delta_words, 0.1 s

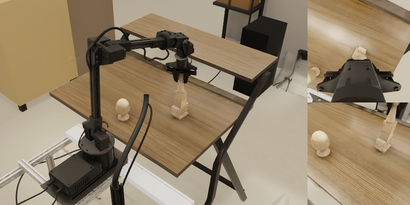R 91 640 992, 6 98 21, 96 0 -28, 19. Camera 792, 0 60 80, 100 0 0

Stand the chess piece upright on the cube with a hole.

R down 6 tipaway 0 close 7
